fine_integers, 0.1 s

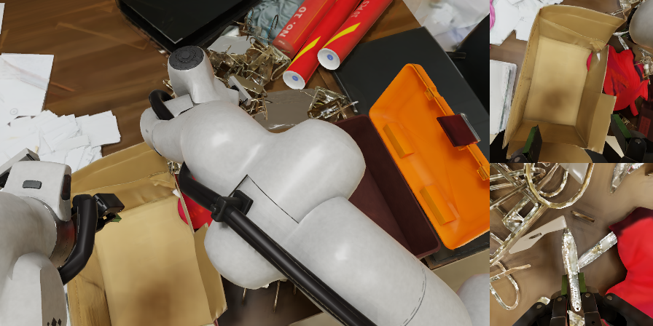R 659 -124 47, 3 -8 -100, -94 -34 0, 15. L 360 137 381, 29 -14 -95, 35 -90 24, 88. Camera 73 -13 1049, 44 -15 -89, -33 -94 0
65947,-12357,4730,25288,-17752,1051,1454,35953,13704,38075,28594,5794,3788,8759

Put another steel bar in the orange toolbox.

63193,-15687,8523,25779,-17084,1100,24,35963,13686,38086,28582,5813,3791,8722
